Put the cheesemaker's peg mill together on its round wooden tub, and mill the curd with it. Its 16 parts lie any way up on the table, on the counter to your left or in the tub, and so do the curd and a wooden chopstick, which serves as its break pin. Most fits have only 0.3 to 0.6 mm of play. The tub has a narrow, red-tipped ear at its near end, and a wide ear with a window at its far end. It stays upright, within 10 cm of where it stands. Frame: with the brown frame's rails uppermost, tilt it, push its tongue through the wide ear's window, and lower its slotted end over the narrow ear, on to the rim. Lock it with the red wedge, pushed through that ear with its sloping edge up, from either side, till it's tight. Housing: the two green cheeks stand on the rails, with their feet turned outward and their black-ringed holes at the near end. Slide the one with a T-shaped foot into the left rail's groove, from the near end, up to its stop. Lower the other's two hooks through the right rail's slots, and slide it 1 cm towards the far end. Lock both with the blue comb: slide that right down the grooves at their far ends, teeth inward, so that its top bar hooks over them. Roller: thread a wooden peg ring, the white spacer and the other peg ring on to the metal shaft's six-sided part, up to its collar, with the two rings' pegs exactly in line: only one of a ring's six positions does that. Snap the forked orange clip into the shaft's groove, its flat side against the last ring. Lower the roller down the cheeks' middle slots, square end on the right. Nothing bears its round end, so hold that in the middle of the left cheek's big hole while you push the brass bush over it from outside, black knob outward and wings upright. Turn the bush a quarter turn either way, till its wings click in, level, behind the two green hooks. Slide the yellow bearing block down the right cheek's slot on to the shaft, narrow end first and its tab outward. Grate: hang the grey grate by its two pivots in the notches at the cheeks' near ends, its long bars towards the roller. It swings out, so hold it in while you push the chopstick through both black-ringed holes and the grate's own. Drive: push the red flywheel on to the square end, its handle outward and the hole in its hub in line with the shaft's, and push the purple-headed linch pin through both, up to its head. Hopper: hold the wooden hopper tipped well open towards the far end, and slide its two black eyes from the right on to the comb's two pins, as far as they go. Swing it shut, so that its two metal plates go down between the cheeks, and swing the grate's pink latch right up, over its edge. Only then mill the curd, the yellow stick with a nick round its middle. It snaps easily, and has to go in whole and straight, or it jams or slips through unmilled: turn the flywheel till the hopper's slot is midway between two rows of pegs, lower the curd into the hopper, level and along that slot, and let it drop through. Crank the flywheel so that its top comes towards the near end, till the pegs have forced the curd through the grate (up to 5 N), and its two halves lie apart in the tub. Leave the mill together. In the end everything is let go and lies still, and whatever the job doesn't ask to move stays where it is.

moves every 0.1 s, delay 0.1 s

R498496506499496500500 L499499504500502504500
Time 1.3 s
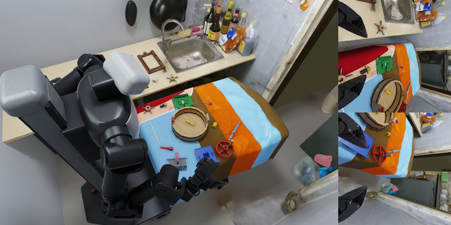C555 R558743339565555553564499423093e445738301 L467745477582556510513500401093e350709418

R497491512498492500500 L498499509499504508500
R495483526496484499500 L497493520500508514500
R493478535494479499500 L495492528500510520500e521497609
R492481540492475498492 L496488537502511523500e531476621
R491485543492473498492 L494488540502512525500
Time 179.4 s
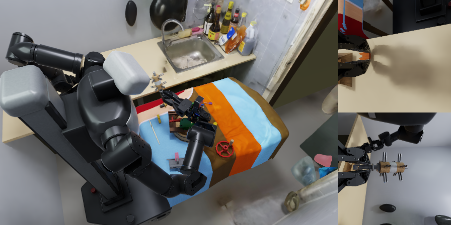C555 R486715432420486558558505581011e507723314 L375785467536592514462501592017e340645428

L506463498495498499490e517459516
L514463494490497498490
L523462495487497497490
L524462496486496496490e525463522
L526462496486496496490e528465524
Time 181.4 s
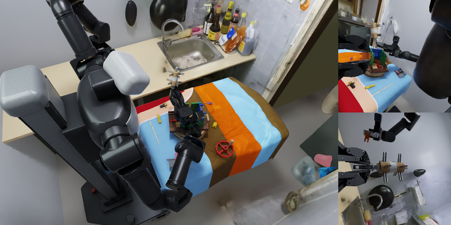C555 R502715438466468589584531544011e491731301 L445706454573531439452587487017e386612471

R519501507498520514490 L551472495474494497490e497530530
R519503507497520513490 L553472496474493496490
R519502508497520512490 L554475495474493498490
R519502508497520511490 L553478494474493499490e509531526
R519503509497521510490 L553481494475493499490e503536524
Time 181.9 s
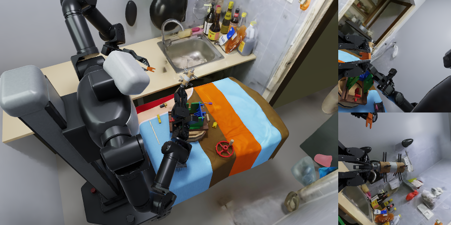C555 R515716442509471595585552508011e476736300 L473692452582499443461571441017e391625485

R519504510497521509490e466512521 L555480495474492498490
R517504512498521508490 L556484493474492500490
R519505512498523507490 L556488493474492500490e495555520
R512505510498517505490 L556489493474491500490e490569517
R505505509499510503490e499502516 L557489494475491499490
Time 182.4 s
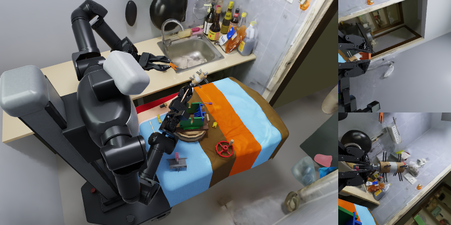C555 R526718447549479585573562473011e462741311 L503685451591478464473536410017e392649496

R503503504500505501490e512500504 L556493494476491499490
R497501505 L556499497476490499490
R497500502 L546501497480491499490
R498500501e513499496 L536501499485493498490e528558489
Re516498495 L524504501492496499490e527525496
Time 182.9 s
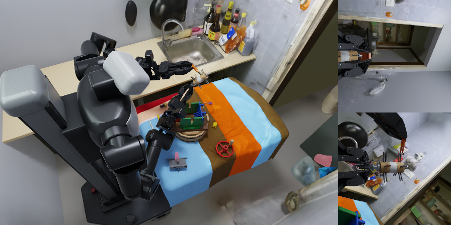C555 R528719448555481581570564468011e462742315 L527686449595471488488501401017e392692495

R497500502 L516510497
R497500502 L508507499
L503504501
hold
hold
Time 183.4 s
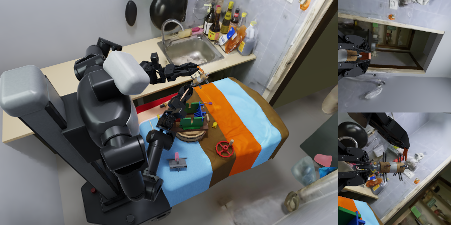C555 R528719448555481581570564468011e466741314 L534688449595469494491493401017e399700493

L503504500500499500490
L504506500
L505508500500500499490
L506508500
L504506501e507501501
L502503500e506497503
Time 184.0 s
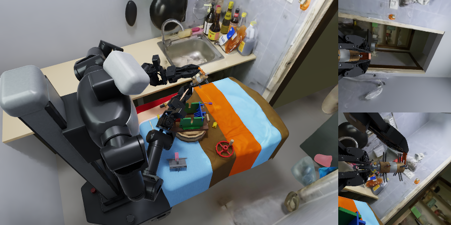C555 R527719448555481581570564468011e466741314 L536690449594468494491493401017e401703492

L502503501
L503503501
L503502500
L503502499
L503503500
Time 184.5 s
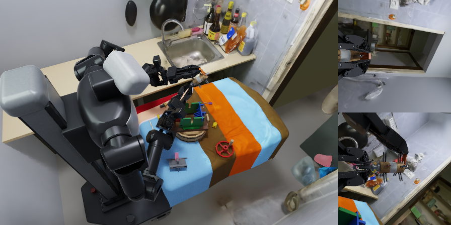C555 R527719448555481581570564468011e466741314 L537691449594468494491493401017e402703492

L503504500
L503504500
L503504499
L503503499
L502502500
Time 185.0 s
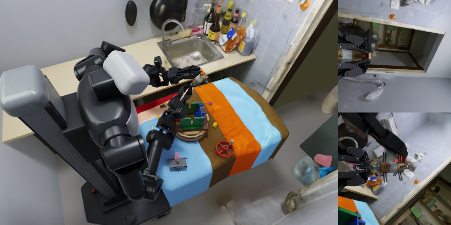C555 R527719448555481581570564468011e466741314 L538693449594468494491493401017e403704492

hold
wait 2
L502502500
L502503499
L503504499500499500490
L503504500
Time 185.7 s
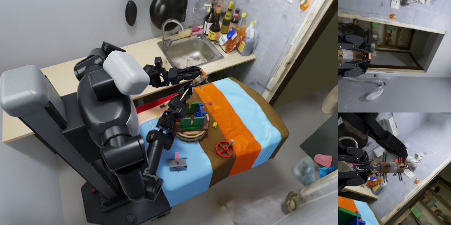C555 R528719448555481581570564468011e466741314 L539693449594467494491493401017e404705491

L503505500
L503505500499499500490
L502503500
hold
hold
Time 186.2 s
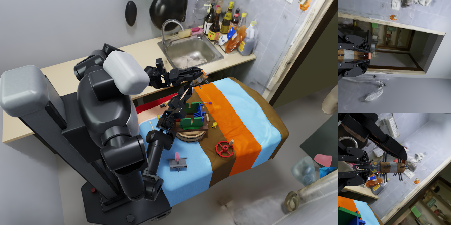C555 R527719448555481581570564468011e466741314 L540694449594467495493493401017e405707490

hold
L500501500500500500514
L500501500500500500509
L500501500500500500507
hold
hold
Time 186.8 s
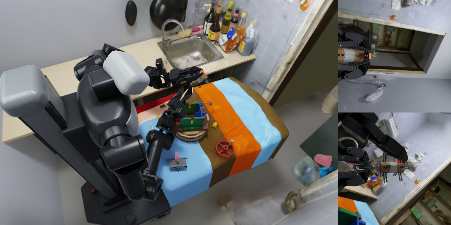C555 R527719449555481582570564468011e466741314 L540695449594467495493493401025e405707490

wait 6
L493500501
L487499501
L474499502
L464498502500500501500
L461510505502497511506e474446519
